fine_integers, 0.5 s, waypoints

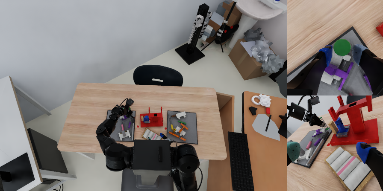R 184 -38 112, 88 45 -11, 37 -82 -44, 94. L 394 158 50, 39 -30 -87, -60 -80 1, 33. Camera -111 17 1246, 47 2 -88, 2 -100 -2
18425,-3796,11235,-19770,-151,-15815,9363,39412,15816,4976,27344,-9119,7261,3331

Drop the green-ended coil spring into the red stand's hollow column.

18428,-3788,11231,-19789,-148,-15810,9479,40132,15605,5164,27321,-9141,7313,0
